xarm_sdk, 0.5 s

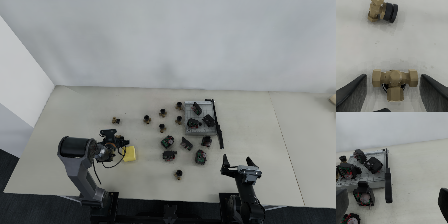R 179 -293 150, 96 0 -28, -4 -99 -13, 99. L 324 303 -2, 69 7 -72, 11 -99 0, 58. Camera -94 -2 937, 54 2 -84, 4 -100 0
right.set_servo_cartesian([179.2, -293.2, 149.8, -155.2, -71.9, -25.8])
right.set_gripper_position(850)
left.set_servo_cartesian([323.9, 302.9, -1.9, 179.8, -44.2, 6.2])
left.set_gripper_position(494)

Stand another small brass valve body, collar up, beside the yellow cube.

right.set_servo_cartesian([179.3, -293.3, 150.0, -155.4, -71.9, -25.7])
left.set_servo_cartesian([329.1, 303.5, 1.4, 179.7, -44.9, 6.7])
left.set_gripper_position(468)
